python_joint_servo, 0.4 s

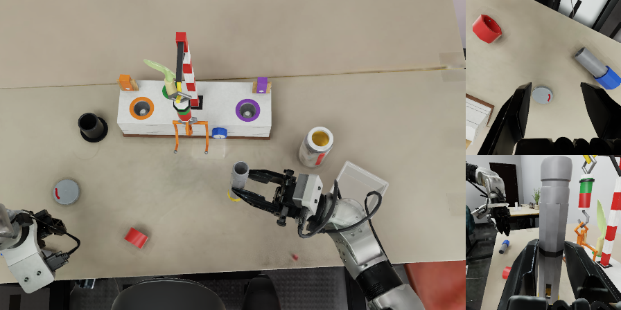R joints -15 -60 25 -11 66 -18 49, 255 -66 200, 29 94 18, 96 -28 -4, 25. L joints -29 115 -35 -8 7 -57 -52, 176 261 112, 5 -9 -99, -46 88 -10, 53. Camera 79 -54 924, 29 0 -96, 1 -100 0
right.servo_j([-0.253, -1.041, 0.443, -0.192, 1.156, -0.318, 0.850])
right.gripper.move(0.025)
left.servo_j([-0.511, 1.999, -0.618, -0.145, 0.122, -0.998, -0.911])
left.gripper.move(0.053)

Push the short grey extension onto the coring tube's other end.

right.gripper.move(0.000)
left.servo_j([-0.440, 1.937, -0.689, 0.176, -0.067, -1.004, -1.021])
